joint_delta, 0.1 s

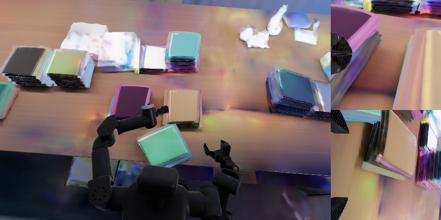R joints 22 -12 -31 -155 1 71 45, 376 -333 191, 80 21 -56, 26 -97 2, 105. L joints -84 21 -94 -85 38 75 0, 643 123 139, 65 12 -75, -72 -23 -66, 0. Camera 17 -22 1331, 45 2 -89, 7 -100 1

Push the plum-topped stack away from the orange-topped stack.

L482456453572476472464500
